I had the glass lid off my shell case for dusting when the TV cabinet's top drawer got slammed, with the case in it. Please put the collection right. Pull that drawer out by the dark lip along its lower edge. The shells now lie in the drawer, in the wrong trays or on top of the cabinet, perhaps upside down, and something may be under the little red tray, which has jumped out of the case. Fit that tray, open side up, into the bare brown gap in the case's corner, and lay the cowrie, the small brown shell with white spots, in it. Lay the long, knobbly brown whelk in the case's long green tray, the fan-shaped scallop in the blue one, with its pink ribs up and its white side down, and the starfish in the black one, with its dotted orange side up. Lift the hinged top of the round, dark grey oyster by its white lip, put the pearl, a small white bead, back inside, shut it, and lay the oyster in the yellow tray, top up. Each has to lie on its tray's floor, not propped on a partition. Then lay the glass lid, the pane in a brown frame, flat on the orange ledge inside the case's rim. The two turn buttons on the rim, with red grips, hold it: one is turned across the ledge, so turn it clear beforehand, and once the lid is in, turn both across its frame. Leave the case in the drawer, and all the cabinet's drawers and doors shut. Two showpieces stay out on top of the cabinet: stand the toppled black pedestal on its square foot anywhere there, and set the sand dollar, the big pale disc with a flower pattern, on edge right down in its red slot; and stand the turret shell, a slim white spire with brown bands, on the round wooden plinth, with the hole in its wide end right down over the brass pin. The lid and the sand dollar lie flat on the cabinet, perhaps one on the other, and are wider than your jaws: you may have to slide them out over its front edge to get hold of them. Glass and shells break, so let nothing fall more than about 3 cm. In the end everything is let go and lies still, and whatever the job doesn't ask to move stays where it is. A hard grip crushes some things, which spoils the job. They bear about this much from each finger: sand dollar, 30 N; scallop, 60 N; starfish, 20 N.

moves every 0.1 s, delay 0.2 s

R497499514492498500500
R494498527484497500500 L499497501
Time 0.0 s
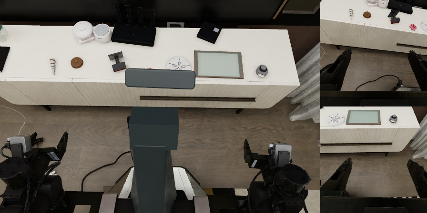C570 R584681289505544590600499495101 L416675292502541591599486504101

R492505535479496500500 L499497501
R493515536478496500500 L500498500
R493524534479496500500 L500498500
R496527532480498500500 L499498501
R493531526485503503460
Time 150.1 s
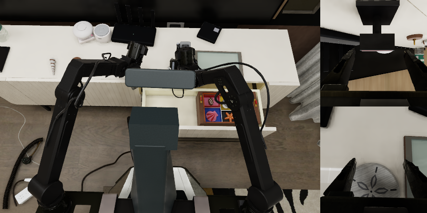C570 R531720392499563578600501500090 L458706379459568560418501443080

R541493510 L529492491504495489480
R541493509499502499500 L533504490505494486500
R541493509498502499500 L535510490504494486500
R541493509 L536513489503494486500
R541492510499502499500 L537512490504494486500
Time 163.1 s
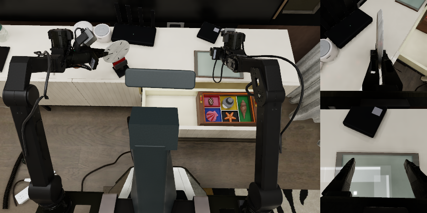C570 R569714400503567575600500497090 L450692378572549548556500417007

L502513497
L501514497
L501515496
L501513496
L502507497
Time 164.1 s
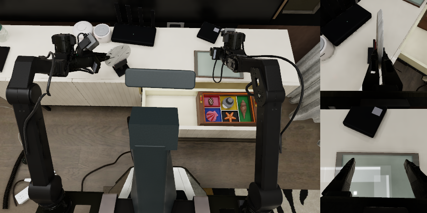C570 R569714400503567575600500497090 L450697377572550548556499417007

hold
hold
hold
L500500500501501500529
L500500500500501500529
L500500500500500500518
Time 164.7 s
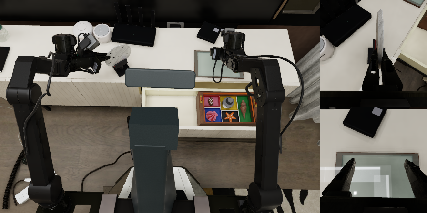C570 R569714400502567575600500497090 L451697377572550548556499417024

hold
hold
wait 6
L490491493
L480483486
L470481485500497501505
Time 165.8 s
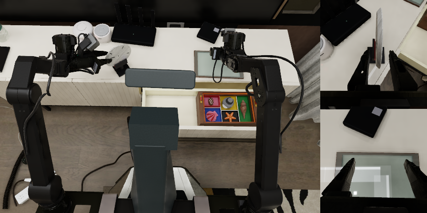C570 R569714400502567575600500497090 L451697376573550547555499417034

L467482487500495501505
L466497494498489501500
L464510500496484502500
L464515502495482502500
L463516502495482502500
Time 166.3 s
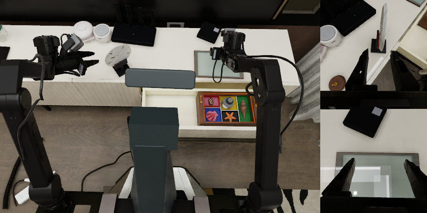C570 R569714400502567575600500497090 L436692373566551555565498424038

L463517503496482502500
L463518503495482502500
L463518503495482502500
L463517503495482501500
L463517503495482501500
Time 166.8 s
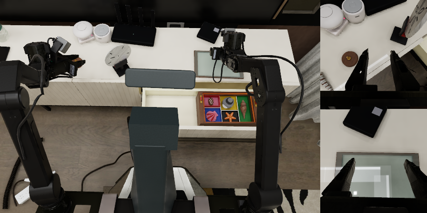C570 R569714400502567575600500497090 L419700376544558568586496449038

L463517503495482502500
L463516503495482502500
L464516503496482502500
L463515504496482502500
L464515504496482501500
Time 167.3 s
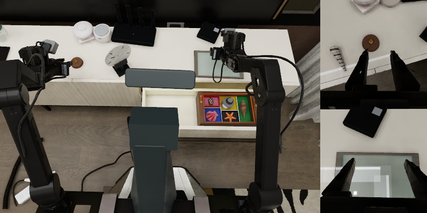C570 R569714400502567575600500497090 L401708378519565573598495478038

L466513504496483501500
L471512503497486501500
L476509503497489501500
L485505502498494501500
L487504502499495501500
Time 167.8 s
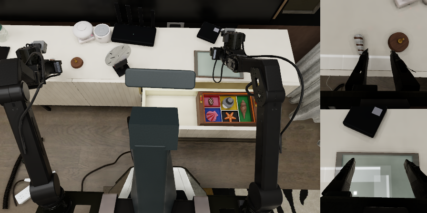C570 R569714400502567575600500497090 L387714380499570572600497504038

L486504502499493501500
L486505500498493500500
L489504500499495500500
L489503501499496501500
L490504501499496501500
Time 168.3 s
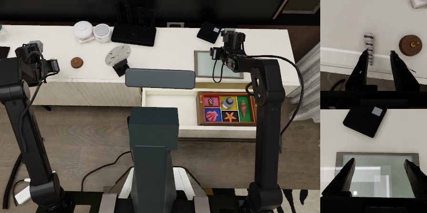C570 R569714400502567575600500497090 L382716381492571570599498513038

L490503501499495500500
L490503500499495500500
L492502500500497500500
L495501500
L497501500
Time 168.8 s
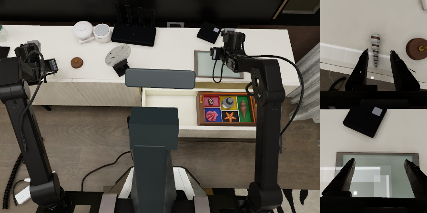C570 R569714400502567575600500497090 L379717381488572568598499518038

L497500499
L497500500
L497500500
hold
hold
hold
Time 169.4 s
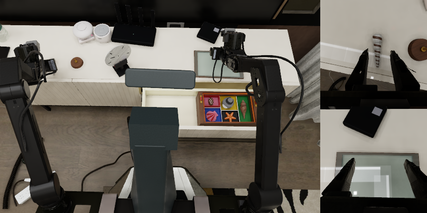C570 R569714400502567575600500497090 L378717381487572568598499519038

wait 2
L500509502500499501492
L499516504499499501492
L501520503499500500495
L503516503
L503512502
L502510501
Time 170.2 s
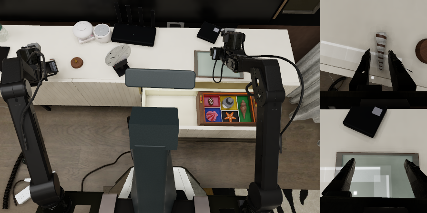C570 R569714400502567575600500497090 L377724382486573567598500521031

L502507501
L503507501
L503507501
L503508501
L503507500
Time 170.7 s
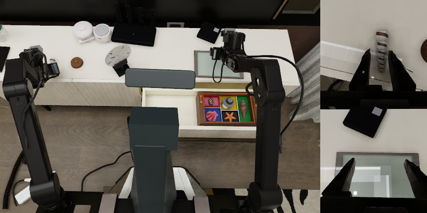C570 R569714400502567575600500497090 L377727382486572568598500521031

L503504500500500500478
L503502500500500500478
L503502500499500499489
L503501500499500499495
L503501501
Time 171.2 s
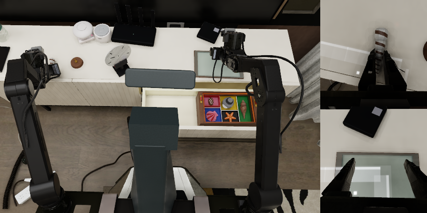C570 R569714400502567575600500497090 L377728383485572568598500521014

L502501500
L502501500500500500505
hold
hold
hold
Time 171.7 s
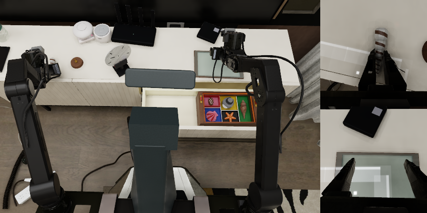C570 R569714400502567575600500497090 L377728383486572568598500521014

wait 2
L500475500501500492500
L501451500501500483500
L504440503501498482500
L506435511504497484500
L514454510503499482500
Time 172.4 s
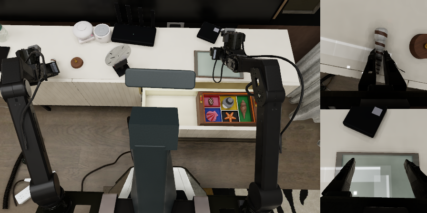C570 R569714400502567575600500497090 L379718381499576565595481524014

L516471508501499481500
L506487504498485477500
L499494502495472473500
L497498500495468471500
L497498500495468471500
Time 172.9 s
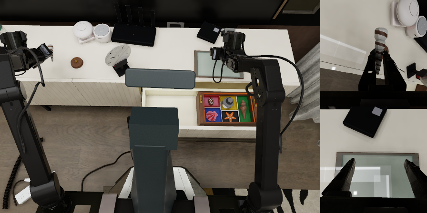C570 R569714400502567575600500497090 L386705385516573566572445543014

L497498499494468471500
L497498500495468471500
L497498500495468472500
L497499499495469472500
L498499499495468471500
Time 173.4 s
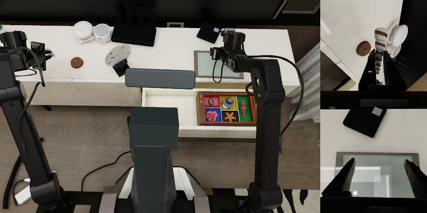C570 R569714400502567575600500497090 L386705385516573566497433575014

L497498500494468471500
L505499502495482476500
L513499504497495481500
L515499506497499482500
L516499507497500481500
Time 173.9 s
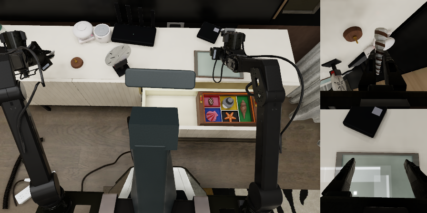C570 R569714400502567575600500497090 L390705385526572564438461569014

L515499507496500481500
L515500506495499482500
L516499507495499482500
L517499507495501483500
L510499505497501490500
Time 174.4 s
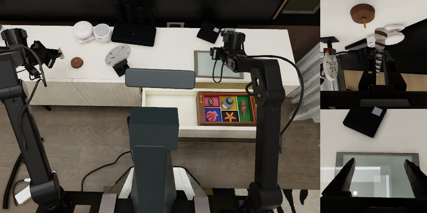C570 R569714400502567575600500497090 L398705387547566558429489569014

L508499505497500492500
L510498504496500490500
L510498504497501490500
L507499503498501493500
L502502502
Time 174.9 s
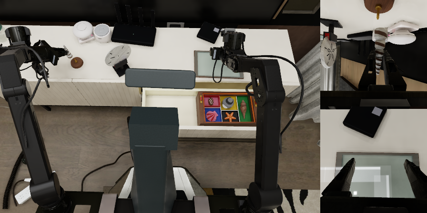C570 R569714400502567575600500497090 L404705389560561552429509570014

L501504502
L500505501
L500506500
L500503500
hold
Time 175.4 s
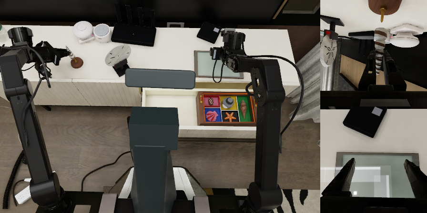C570 R569714400502567575600500497090 L404708389561560552430511570014

hold
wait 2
L500502501
L501505501
L501507500
L501509499
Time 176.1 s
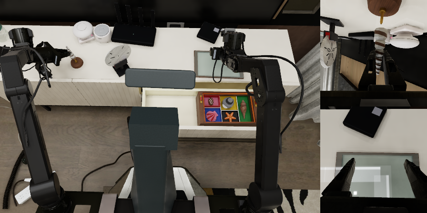C570 R569714400502567575600500497090 L405708390561559552430511570014

L500509500
L500508500
L500508500
L500508500
L500509499
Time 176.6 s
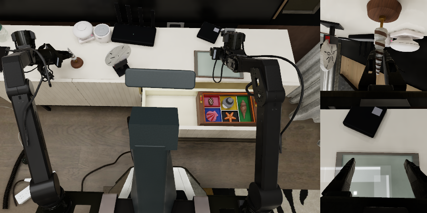C570 R569714400502567575600500497090 L405712390562559552430512571014

L500509499
L500508500
L500505500
L500502500
hold
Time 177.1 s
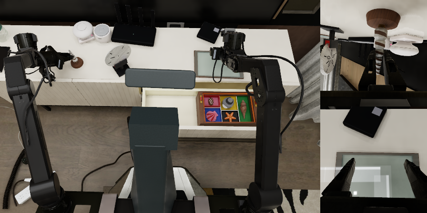C570 R569714400502567575600500497090 L405715390562559552430512571014

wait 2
L500501500500500500537
L500501500500500500537
L500501500500500500524
L500501500500500500505
hold
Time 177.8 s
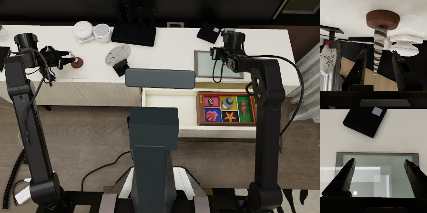C570 R569714400502567575600500497090 L405715390562559552430512571049

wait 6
R500506508 L494494494
R499513515 L488488489
R498519519499499499500 L484484485
R498526518 L481479485
R499527518 L485481481
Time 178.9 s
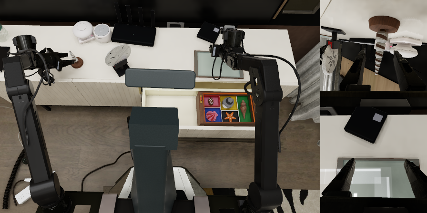C570 R568716406502566575600500498090 L401713386562560551430513571049

R499527518 L488485476
R500526512 L491488472
R501524506 L492488470
R502522500 L493489469
R502519499 L493489469
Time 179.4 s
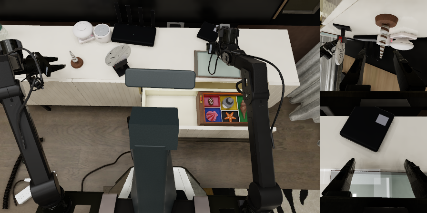C570 R567724412502566575600500498090 L397708375562560551430513570049

R502514494 L493489469
R503509490 L493489469
R503506483 L496492482
R503505479 L498495493
R502504476499499500500 L499497499
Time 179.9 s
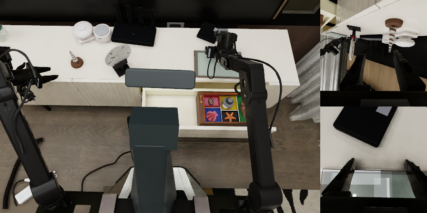C570 R567728410502565576600500498090 L393705361562560551429513570049

R502504473 L500497500
R502505471497499500500 L500497501
R501506471497499499500 L500497500
R501507471497499499500 L500497500
R502508472496499499500 L500498501
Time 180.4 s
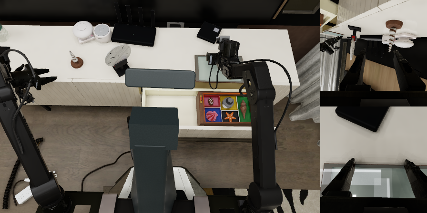C570 R568727401501564577600500499090 L393705361562560551430513570049

R501508478496499499500
R501505488496500499500
R500502495496500499500
R500500498497500500500
hold
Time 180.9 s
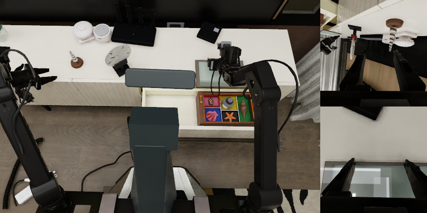C570 R568727395501565576600500499090 L393704361562560551430513570049

R500498500
R500496502
R500495502
R500494503
R500494503
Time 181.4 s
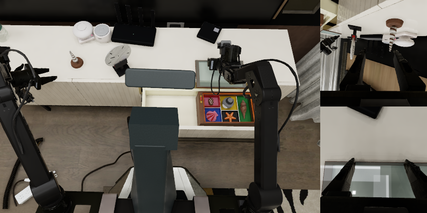C570 R568727395501567574600499499090 L393704361562560551430513570049

R500495503
R500497501
R500498501
hold
R500498500
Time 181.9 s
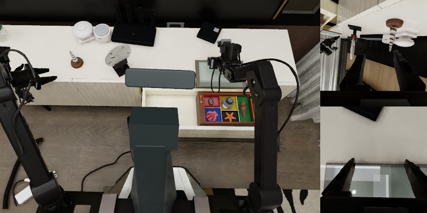C570 R568725395501567574600499499090 L393704361562560551430513570049

hold
hold
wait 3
R501491497500502503465
R501482493499505505465
R502479489499509509478
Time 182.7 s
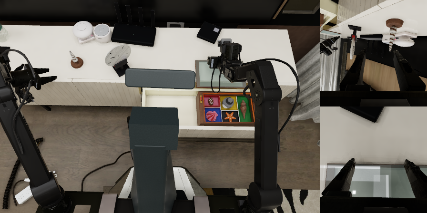C570 R568724395500567574600502497068 L393704361562560551430513570049

R501479486500512512495
R501484483500512513500
R500487482500512513500
R501488483500512513500
R501490483499512513500
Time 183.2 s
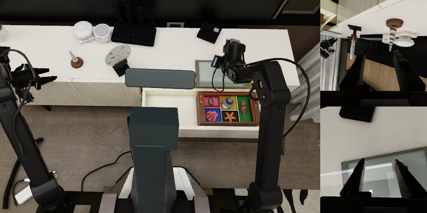C570 R569717388501568573595522478055 L393704361562560551430513570049

R501491483499512513500
R500492483500512513500
R500494483500512513500
R500495483499512513500
R501496483499512513500
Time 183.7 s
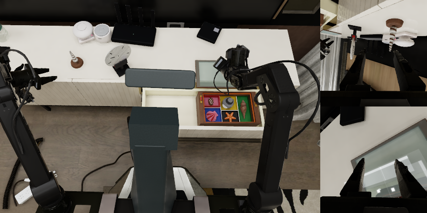C570 R569714380502568573579544457055 L393704361562560551430513570049

R501496483500511513500
R501498483500511513500
R501500482499512513500
R501502482499512513500
R501502482499512513500
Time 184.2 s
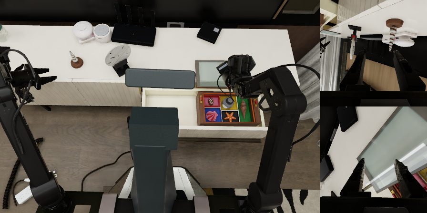C570 R569713372501569573555560442055 L393704361562560551430513570049

R501504482499512513500
R501504483499512513500
R500506483499511512500
R500507485499509510500
R500507488499507508500
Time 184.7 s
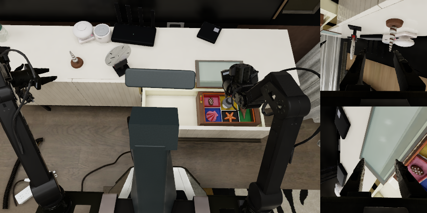C570 R569715364501569572524570433055 L393704361562560551430513570049

R500506490499506506500
R500506492499505505500
R500507492499504505500
R501507492500504505500
R501508492499505505500
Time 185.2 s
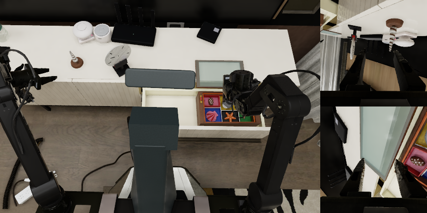C570 R569716360500569573508572431055 L393704361562560551430513570049

R501508493498504503500
R501506496
R501504498
R501503498
R501503498
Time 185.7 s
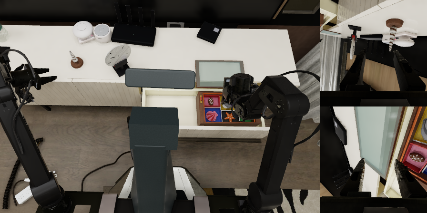C570 R569718358500569573501573431055 L393704361562560551430513570049

R501503499
R500503499
hold
hold
hold
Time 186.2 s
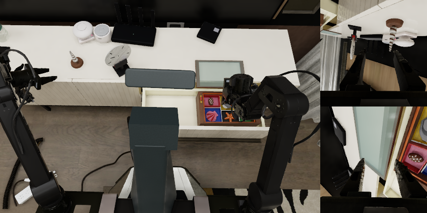C570 R569719358501569572501572431055 L393704361562560551430513570049

hold
R500507501501500500500
R500514503502500500500
R500521501502500500500
R500525500
R500526499500500500500
R500524500501500500500
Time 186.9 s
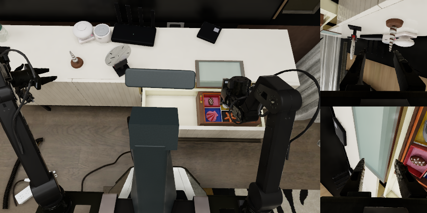C570 R569723359500566575501575434055 L393704361562560551430513570049

R500517504503500500500
R500510508504500500500
R501505511505500500500
R501503513506500500500
R501502514506499500500
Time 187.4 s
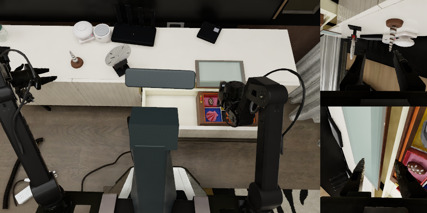C570 R568729362500561579500579439055 L393704361562560551430513570049

R501503513506499500500
R501502514507500500500
R501503513506500500500
R501496508503500500500
R501488504
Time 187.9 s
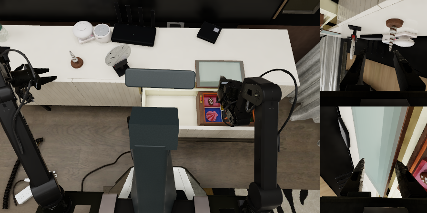C570 R568730368500552585500585448055 L393704361562560551430513570049

R501481504
R501475505
R501473506
R500471507
R500470508
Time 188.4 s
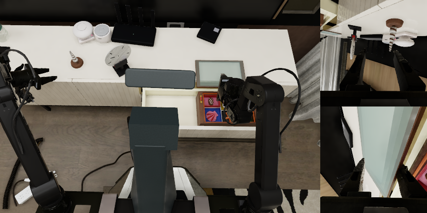C570 R568725369500554584500584446055 L393704361562560551430513570049

R501470509503500500500
R501477508503500500460
R501484506503500500460
R500491504503500500460
R500494503502500500479
